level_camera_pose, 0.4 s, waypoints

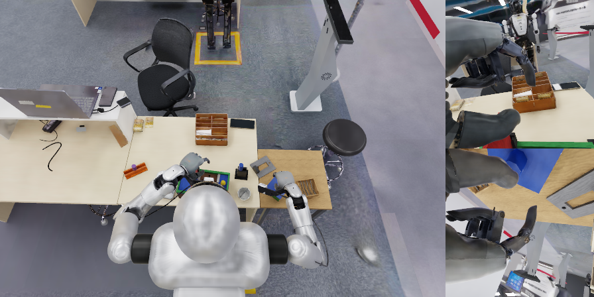R 290 1292 515, 2 99 16, -13 -15 98, 36, tips 46 121 107, 42 166 117, 15 109 55, -1 115 59, -24 114 57. L -79 1110 512, 35 89 28, -50 43 -76, 38, tips 43 -118 96, 45 -153 129, 17 -105 64, 1 -110 63, -23 -110 63. Camera 1402, 0 88 48, 100 0 0
R573823379502599516487485598036t500500500i500500500m500500500r500500500l500500500 L480777378535589528450543424038t500500500i500500500m500500500r500500500l500500500

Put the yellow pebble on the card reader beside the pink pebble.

R573823379502599516487485598042t500501499 L499810377518598489449500414040
